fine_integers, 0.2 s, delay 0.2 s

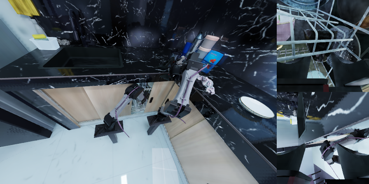R 199 -188 35, 81 44 -38, -14 -49 -86, 86. L 404 -49 -372, 89 40 -22, -45 86 -25, 54. Camera -260 122 335, 65 -23 -72, -22 -97 11
19932,-18847,3536,-19577,7125,-9234,8601,40418,-4917,-37197,-6015,16850,1150,5379

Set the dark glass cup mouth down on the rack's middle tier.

19932,-18848,3535,-19589,7135,-9249,8699,40637,-5641,-36948,-6006,17319,588,1298
